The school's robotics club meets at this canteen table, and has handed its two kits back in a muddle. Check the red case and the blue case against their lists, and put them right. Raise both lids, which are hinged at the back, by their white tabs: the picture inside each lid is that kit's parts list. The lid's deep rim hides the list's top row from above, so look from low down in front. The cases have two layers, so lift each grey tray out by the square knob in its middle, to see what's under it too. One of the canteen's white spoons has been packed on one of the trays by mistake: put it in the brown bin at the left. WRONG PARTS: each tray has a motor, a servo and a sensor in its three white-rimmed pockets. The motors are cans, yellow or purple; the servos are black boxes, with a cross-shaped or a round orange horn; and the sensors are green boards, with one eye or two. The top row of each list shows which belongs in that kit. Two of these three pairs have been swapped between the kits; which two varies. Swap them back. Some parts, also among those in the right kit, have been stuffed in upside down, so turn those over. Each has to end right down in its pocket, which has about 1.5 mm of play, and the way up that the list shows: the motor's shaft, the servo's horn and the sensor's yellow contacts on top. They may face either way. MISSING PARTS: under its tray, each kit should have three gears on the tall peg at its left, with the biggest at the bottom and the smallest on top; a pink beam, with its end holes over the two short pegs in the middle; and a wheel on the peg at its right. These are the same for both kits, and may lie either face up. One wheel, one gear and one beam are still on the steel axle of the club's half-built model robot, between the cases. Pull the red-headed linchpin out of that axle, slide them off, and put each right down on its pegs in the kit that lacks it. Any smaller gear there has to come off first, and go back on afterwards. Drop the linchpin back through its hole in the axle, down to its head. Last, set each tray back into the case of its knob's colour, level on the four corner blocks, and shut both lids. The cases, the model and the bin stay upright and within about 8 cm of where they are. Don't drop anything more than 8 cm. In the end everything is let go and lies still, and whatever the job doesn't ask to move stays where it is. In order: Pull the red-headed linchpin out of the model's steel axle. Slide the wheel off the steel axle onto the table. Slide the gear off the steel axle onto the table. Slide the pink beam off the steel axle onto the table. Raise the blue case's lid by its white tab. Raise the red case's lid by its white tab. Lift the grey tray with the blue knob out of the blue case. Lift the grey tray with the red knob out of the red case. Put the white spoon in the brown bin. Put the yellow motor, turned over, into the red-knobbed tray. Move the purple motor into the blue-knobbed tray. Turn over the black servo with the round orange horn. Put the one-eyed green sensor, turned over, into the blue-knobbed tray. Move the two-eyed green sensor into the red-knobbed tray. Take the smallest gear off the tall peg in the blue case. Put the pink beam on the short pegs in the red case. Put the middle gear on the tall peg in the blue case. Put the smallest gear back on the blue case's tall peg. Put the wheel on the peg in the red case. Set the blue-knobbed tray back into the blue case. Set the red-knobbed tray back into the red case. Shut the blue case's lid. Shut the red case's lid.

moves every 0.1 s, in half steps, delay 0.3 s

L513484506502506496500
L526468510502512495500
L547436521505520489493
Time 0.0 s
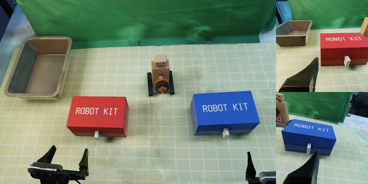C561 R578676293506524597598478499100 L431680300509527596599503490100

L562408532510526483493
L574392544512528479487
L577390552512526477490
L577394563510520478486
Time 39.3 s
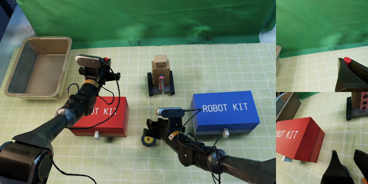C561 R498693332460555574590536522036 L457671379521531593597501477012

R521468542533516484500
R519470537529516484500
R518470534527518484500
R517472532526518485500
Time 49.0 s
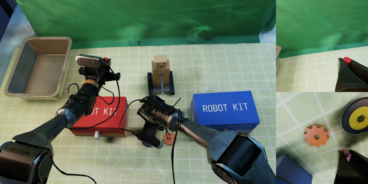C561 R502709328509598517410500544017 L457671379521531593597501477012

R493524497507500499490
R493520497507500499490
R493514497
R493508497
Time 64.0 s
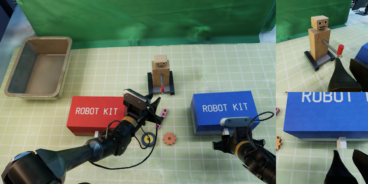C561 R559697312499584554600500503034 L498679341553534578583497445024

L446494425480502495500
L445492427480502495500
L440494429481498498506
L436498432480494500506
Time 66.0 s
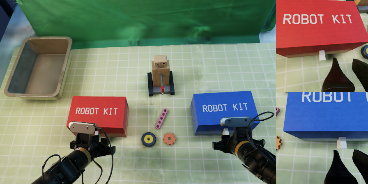C561 R559697312499584554600500503034 L453692312518578561598490483034

L475514502491490511500
L481508503494494508500
L482510501494492508500
L480512500493492510500
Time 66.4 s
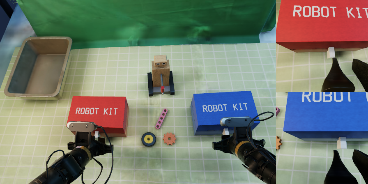C561 R559697312499584554600500503034 L449695312510581557599495490034

L479512502491492509500
L484506502494494508500
L488504501495496506500
L490502498496496505500
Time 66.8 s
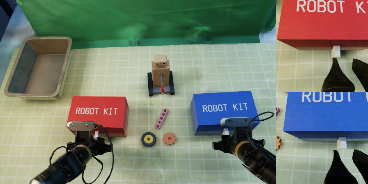C561 R559697312499584554600500503034 L447697312505584554600499493034

L492502499
L492502499
L492502499
L495500498
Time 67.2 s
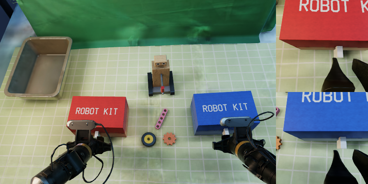C561 R559697312499584554600500503034 L447697313504584554600500493034

L496500498
hold
hold
hold
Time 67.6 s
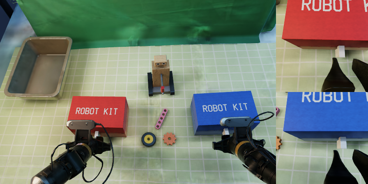C561 R559697312499584554600500503034 L446697312502585553600501495034

R499510506 L500510504
R501518513 L500520509
R499530522 L502532516
R499536526503498499500 L503538523
R498534523 L504536521
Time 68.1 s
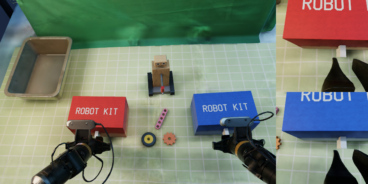C561 R560699313500585553600499502034 L445699313501586552600502495034

R498530514 L506530516
R498520505 L505518509
R499512497 L504512502
R501508494498498499495 L503506497501502498495
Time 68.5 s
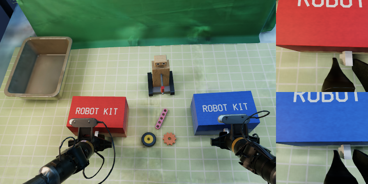C561 R559703318500584555600499501034 L446704317501585552600502495034

R501508494498498499495 L502506495501500498495
R501508494498498499495 L502506495501502498495
R501506494498498499495 L501506494498502499495
R501504494498498499495 L502504496498502499495
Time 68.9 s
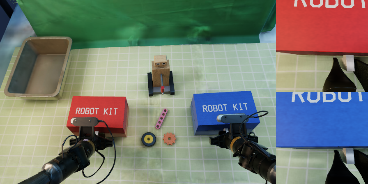C561 R559704318500583555600499502029 L446705318501585553600502496029

R502504496498498499495 L503502497500502500495
R501502498500500500495 L503502499501500498495
R500500500500502500495 L501502498501498498495
R498500499500502500495 L500500500500500500495
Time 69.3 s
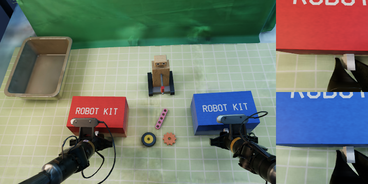C561 R559704317500584555600498503022 L446705317501585553600502495023

R498500499500500500495 L500498500500500500495
R500500500500500500495 L500498500500500500495
R502500501501498498495 L500500500500500500495
R500500500501498498495 L500498500500500500495
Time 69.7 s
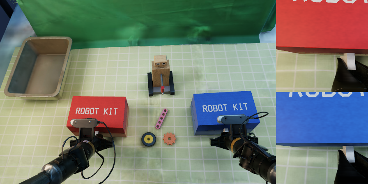C561 R559705317500584554600499502015 L446706317501585553600501495016

R500500500498500499495 L500498500500500500495
R500500500498500499495 L500500500500500500495
R502500501501498498495 L500500500500500500495
R501484503500500500508 L501482503500500500508
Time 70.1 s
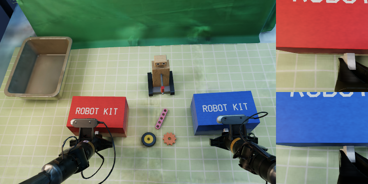C561 R559705317500584555600499502012 L446706317501585553600501495012

R501466503 L500466504
R500438509498498499500 L500438511
R500412515 L503414519500500500500
R500396530498500499500 L502398534498500499500
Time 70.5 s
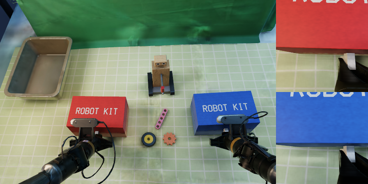C561 R559703317500585553600499502012 L446704317501586552600501495012

R499386546 L502390545498500499500
R500384564501500503500 L505388563500502500500
R500384579503500503500 L504388579
R500394594 L505402592503502499500
